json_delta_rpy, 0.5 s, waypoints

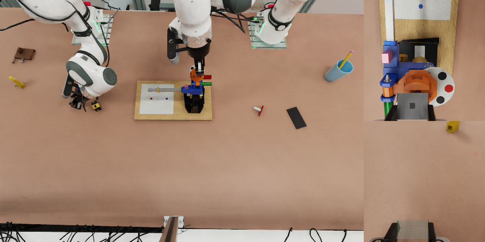R 434 -522 39, -1 -76 -64, -100 2 -1, 38. L 412 93 293, -2 15 -99, -100 -2 1, 38. Camera 840 27 936, -32 0 -95, -1 100 0

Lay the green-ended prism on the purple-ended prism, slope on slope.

{"right": {"position": {"x": 1.2, "y": 2.0, "z": -8.5}, "rotation": {"roll": -0.2, "pitch": 0.4, "yaw": -1.0}, "grip": 0.00}, "left": {"position": {"x": -4.8, "y": -2.0, "z": 0.8}, "rotation": {"roll": -0.9, "pitch": 0.3, "yaw": -0.6}, "grip": 0.00}}
